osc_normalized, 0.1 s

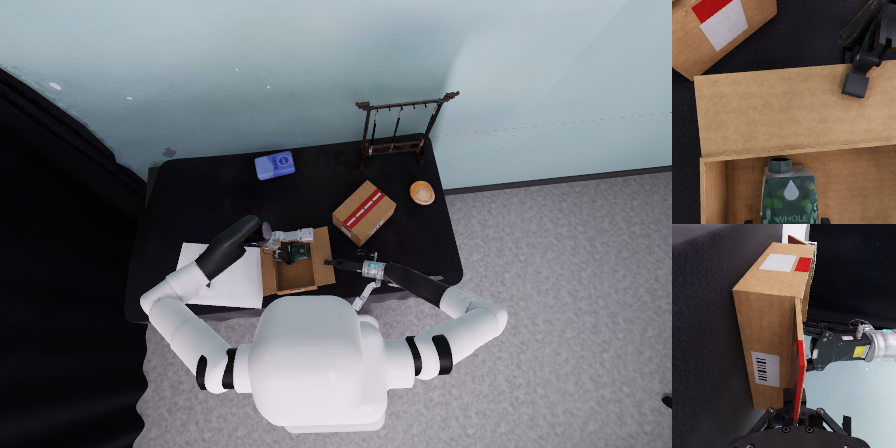R 318 -11 72, 26 95 -19, -3 21 98, 4. L 377 125 45, 1 -31 -95, -100 -2 0, 66. Camera 31 -42 1264, 34 -1 -94, -6 -100 -1

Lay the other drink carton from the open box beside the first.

[0.000, 0.000, 0.000, 0.000, 0.000, 0.000, 1.00, 0.005, 0.000, 0.000, 0.000, 0.000, 0.000, 0.32]
